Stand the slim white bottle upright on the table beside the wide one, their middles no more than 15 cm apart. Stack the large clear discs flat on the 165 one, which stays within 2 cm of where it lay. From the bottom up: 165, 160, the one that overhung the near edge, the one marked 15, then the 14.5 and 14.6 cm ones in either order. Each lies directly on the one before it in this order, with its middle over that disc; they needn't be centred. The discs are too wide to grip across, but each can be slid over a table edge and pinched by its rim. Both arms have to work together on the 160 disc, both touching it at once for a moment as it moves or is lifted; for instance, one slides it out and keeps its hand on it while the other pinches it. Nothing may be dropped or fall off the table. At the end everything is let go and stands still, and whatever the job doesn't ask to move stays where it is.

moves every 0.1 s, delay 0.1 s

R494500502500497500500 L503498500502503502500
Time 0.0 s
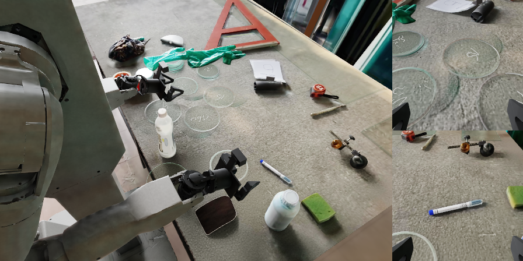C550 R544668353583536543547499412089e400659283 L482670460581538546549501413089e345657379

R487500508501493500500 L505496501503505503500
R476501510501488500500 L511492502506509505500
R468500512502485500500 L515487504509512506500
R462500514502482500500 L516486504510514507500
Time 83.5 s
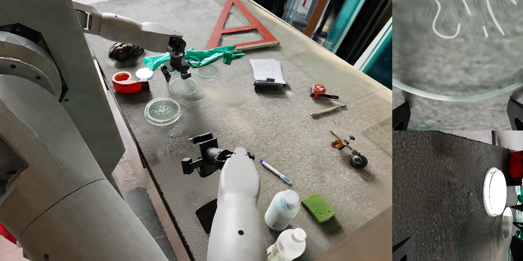C550 R498673376443557559482421559089e510609242 L473700512488598513420498440089e377616491

L501503497
L501503497
L500503497
L501503497
L501503498
L502498495
L504494493
L508494488501500501500
L513495483
L519496479501502501500
L522496476502504501500
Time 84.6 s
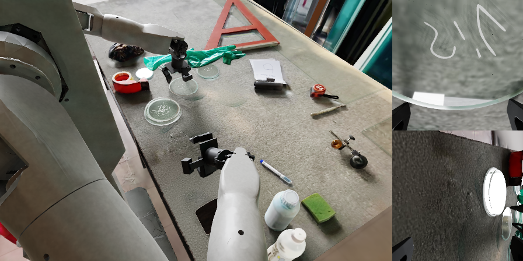C550 R498673376443557559482421559089e510609242 L475700508486598515420498440089e379617490

L523496475502504500500
L524496474500504500500
L523496477500505500500
L524496477500506500500
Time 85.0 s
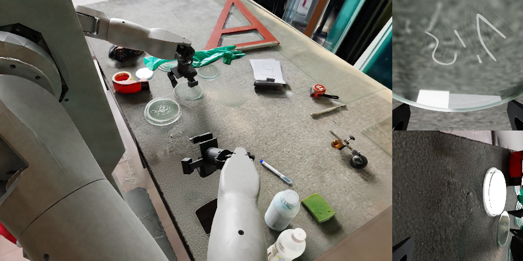C550 R498673376443557559482421559089e510609242 L484699498486597518416498445089e386620488

L523497476500508500500
L523497476500509499500
L522496477500510499500
L521496475499511500500
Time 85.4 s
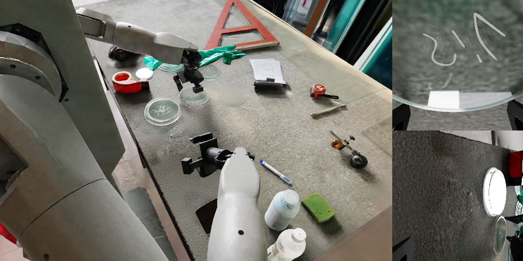C550 R498673376443557559482421559089e510609242 L491700491487597520411498454089e392622487

L522497475500512500500
L522496475500513499500
L520496473499514499500
L519497473499515499500e516497500
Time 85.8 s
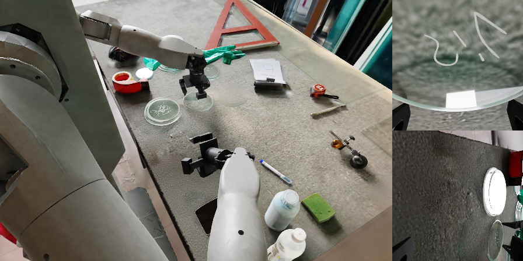C550 R498673376443557559482421559089e510609242 L499700480491597521404498472089e399624485

L517497474500516500500e515496501
L518495473499517499500
L517496468499518499500
L513497469500518500500
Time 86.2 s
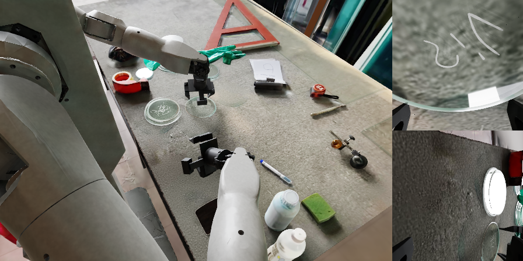C550 R498673376443557559482421559089e510609242 L504699472496597523400498492089e403624485

L510497471500517500500
L510497470499517499500
L508497468499518499500
L506497470500518500500
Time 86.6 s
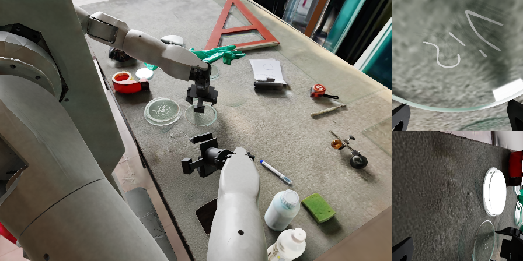C550 R498673376443557559482421559089e510609242 L508700459502597523402498520089e407624483

L503497470500518500500
L502497469500518500500
L499497468499518499500
L498498469500518500500
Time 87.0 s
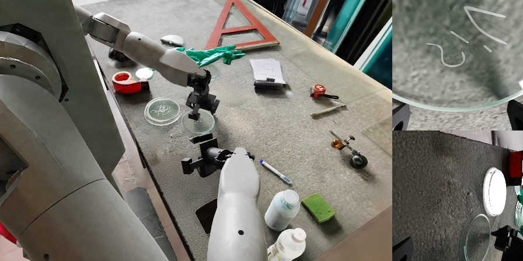C550 R498673376443557559482421559089e510609242 L509700449507597522409498541089e409625482

L495498472500518500500
L494498472500518500500
L491499470499518500500
L488500472500517500500
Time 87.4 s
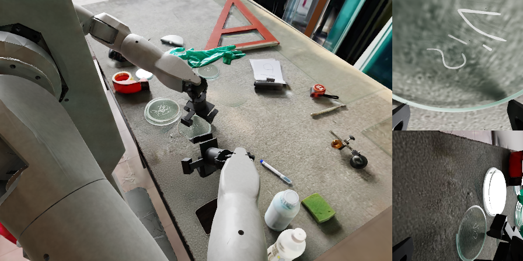C550 R498673376443557559482421559089e510609242 L507700438513597519422498563089e409625482

L486499474500516500500
L483499473499516500500
L481499477499515500500
L479499480500515500500
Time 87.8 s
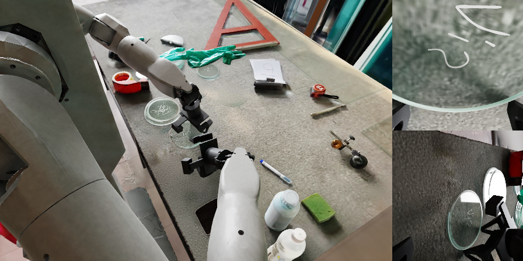C550 R498673376443557559482421559089e510609242 L502700424518597514441499581089e408625483

L476500483500513501500
L473500484500512501500
L469499484500511501500
L465500485500510502500
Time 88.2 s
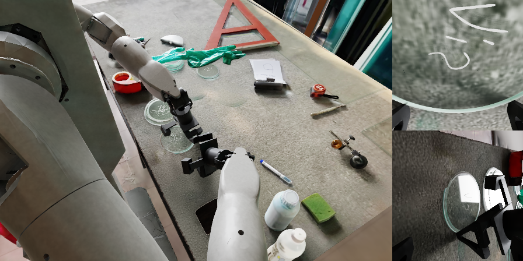C550 R498673376443557559482421559089e510609242 L493700416520597511457499590089e405624484

L463501487500508502500
L465500489500506501500
L474500494500503501500e480503500
L477500496e480505499
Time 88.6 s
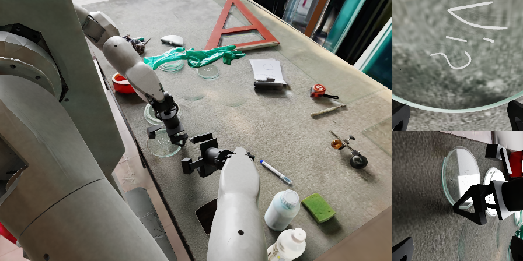C550 R498673376443557559482421559089e510609242 L482700411520598508465499594089e400624485

L477501496500501501500
L478500497
L481500499
L488500501
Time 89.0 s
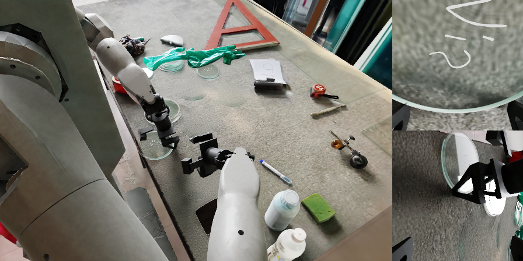C550 R498673376443557559482421559089e510609242 L474700408519598507468500595089e394625485

L489500501501500501500
L490499501
L489500501e487503499
L490500502e486503498
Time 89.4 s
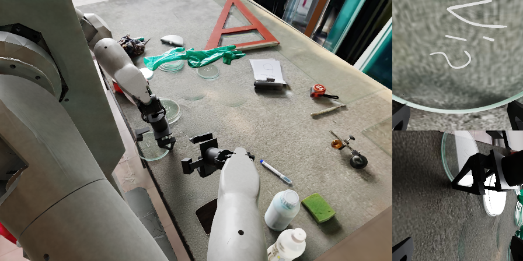C550 R498673376443557559482421559089e510609242 L471700407519598507468499595089e392625485

L487501501
L488500501
L492499502
L496499503
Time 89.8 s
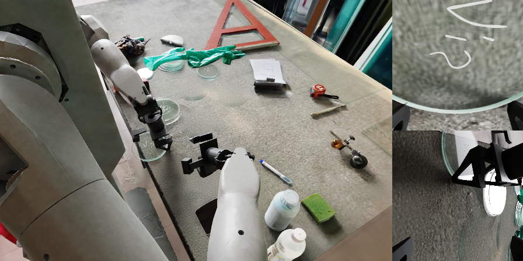C550 R498673376443557559482421559089e510609242 L468700407519598507468499595089e389626484

L498499503
L498500503
L498499504
L498499503
L499500502
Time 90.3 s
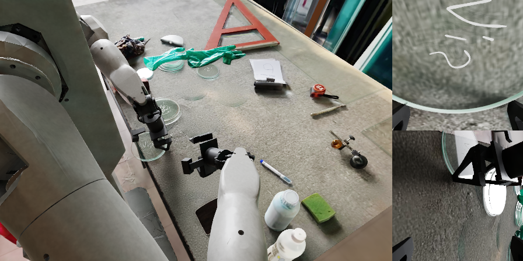C550 R498673376443557559482421559089e510609242 L468700407519598508468499595089e389626484

hold
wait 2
L506492502
L512485504
L508469503497499498500
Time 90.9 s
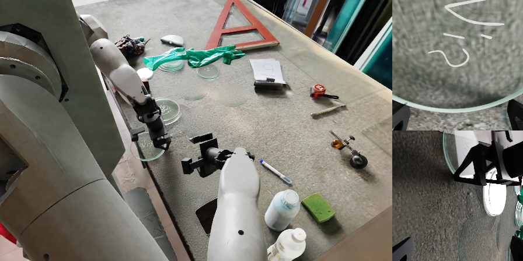C550 R498673376443557559482421559089e510609242 L467699408517598508467498595089e388625485

L505455502495498495500
L492465501491495492493
L483483501488492491493
L475497503487491491491
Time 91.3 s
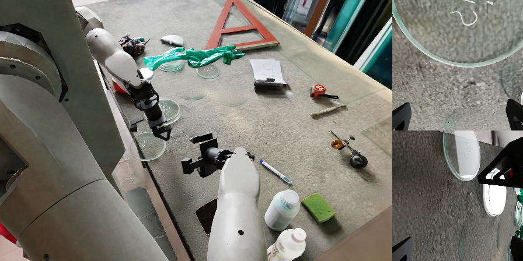C550 R498673376443557559482421559089e510609242 L469685407526597499464511593085e384620489

L472502503487491492495
L475500503488491491492
L475500502487491491495
L476500501487491490492
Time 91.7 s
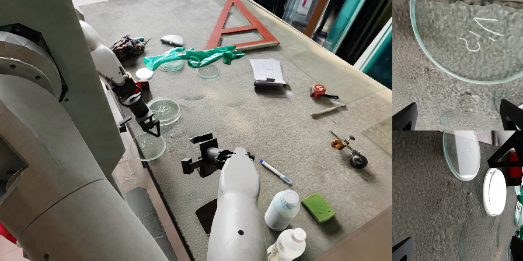C550 R498673376443557559482421559089e510609242 L460684406540590484456534583074e365611492

L475501502487491491494
L474502502487491491492
L475501502487491491495
L475501502488491491492
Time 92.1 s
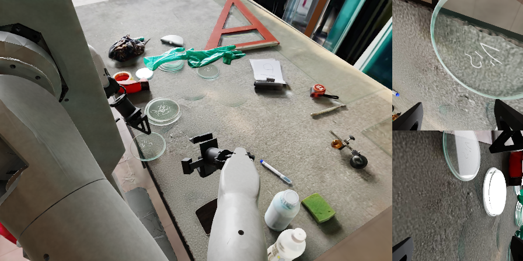C550 R498673376443557559482421559089e510609242 L452684405556578473453557568064e351600492

L475502501487491491494
L475503502487491492492
L475504503487491492495
L476503502488491491492
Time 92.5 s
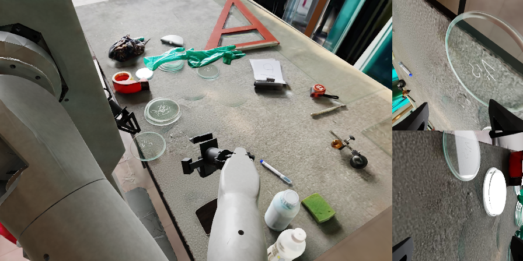C550 R498673376443557559482421559089e510609242 L443683404570563466456575549054e342592491

L476503501488492491494
L477503500488492492492
L481503502489493494495
L485503502492495495500
